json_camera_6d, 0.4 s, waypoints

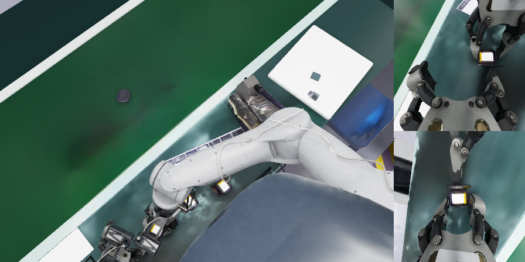R -120 298 958, -24 71 67, -88 -45 16, 47. L -196 298 935, 25 -54 80, 91 42 0, 120. Camera 1017, 0 -34 -94
{"right": {"position": [-0.120, 0.298, 0.958], "rotation": [-0.415, 0.545, -0.728, -0.877, -0.451, 0.163], "gripper": 0.047}, "left": {"position": [-0.196, 0.298, 0.935], "rotation": [0.338, -0.730, -0.594, 0.908, 0.418, 0.003], "gripper": 0.120}}

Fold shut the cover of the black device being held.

{"right": {"position": [-0.120, 0.298, 0.958], "rotation": [-0.416, 0.545, -0.728, -0.877, -0.453, 0.162], "gripper": 0.042}, "left": {"position": [-0.186, 0.277, 0.939], "rotation": [0.339, -0.727, -0.597, 0.908, 0.419, 0.004], "gripper": 0.120}}
